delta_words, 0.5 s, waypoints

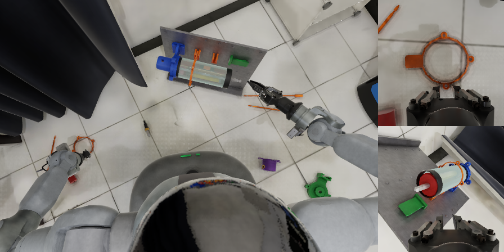R 227 854 321, -71 25 66, -62 -66 -42, 18. L -513 1248 79, -9 98 15, 85 0 53, 23. Camera 1268, 0 98 18, 100 0 0

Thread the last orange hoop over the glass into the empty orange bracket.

R right 0 tipaway 0 open 1 L down 4 away 2 tipaway 0 close 23
